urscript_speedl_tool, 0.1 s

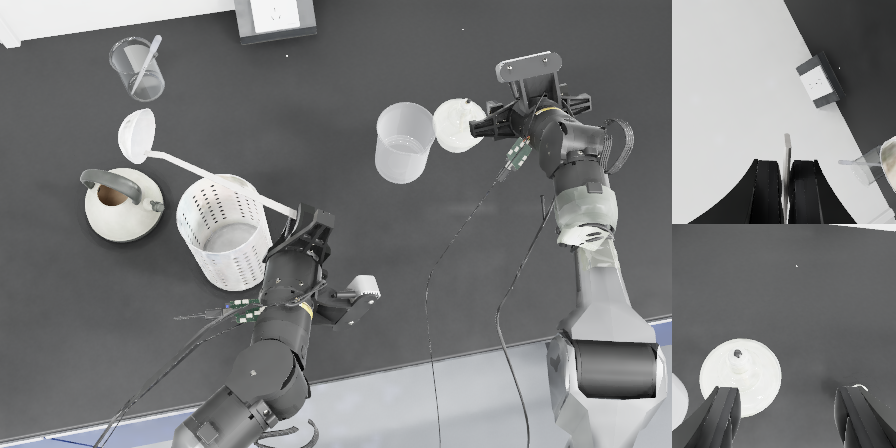R 260 793 523, -6 68 73, 97 -14 21, 45. L -42 694 297, 8 36 93, -46 84 -28, 3. Camera 990, 0 92 39, 100 0 0

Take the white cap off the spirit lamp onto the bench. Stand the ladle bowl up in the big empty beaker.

speedl(in_tool([0.047, -0.101, -0.100, -0.04, 0.02, -0.05]), a=5) # right
rq_move(140) # right
speedl(in_tool([-0.006, 0.020, 0.017, -0.02, -0.23, 0.33]), a=5) # left
rq_move(255) # left
